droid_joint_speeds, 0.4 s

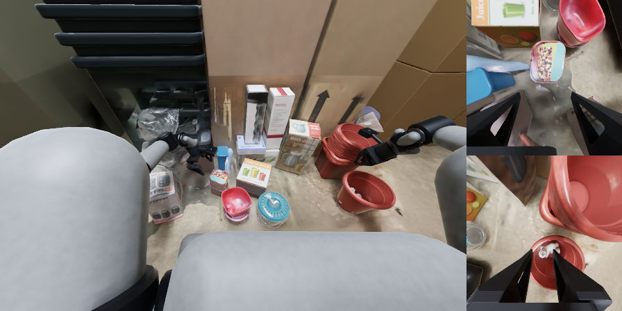R joints -29 77 -30 -90 49 47 -31, 491 -481 266, 34 10 -93, 31 -95 1, 35. L joints -27 34 -24 -74 -22 -14 -83, 536 189 172, -14 -41 -90, -95 33 0, 89. Torso joints 17. Base. Camera 66 59 736, 70 0 -72, 0 -100 1

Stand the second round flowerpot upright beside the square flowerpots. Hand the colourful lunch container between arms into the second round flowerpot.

[-0.03, -0.28, 0.39, 0.44, -0.26, -0.69, -0.65, 0.60, 0.00, 0.00, 0.00, 0.00, 0.00, 0.00, 0.00, 0.01, 0.000, 0.000, 0.000, 0.000]
